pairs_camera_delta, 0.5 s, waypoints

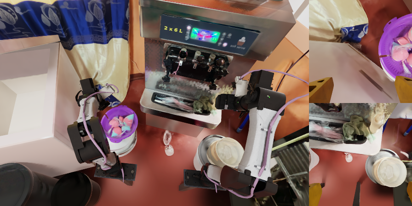R 336 6 686, 4 5 100, 99 10 -4, 94. L -313 -29 909, -9 -8 99, 65 75 12, 71. Camera 890, 2 -53 -85

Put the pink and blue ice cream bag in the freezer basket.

L: position x=+25 y=+41 z=+79 rotation rx=-11.2 ry=+7.1 rz=-4.3 grip=+6
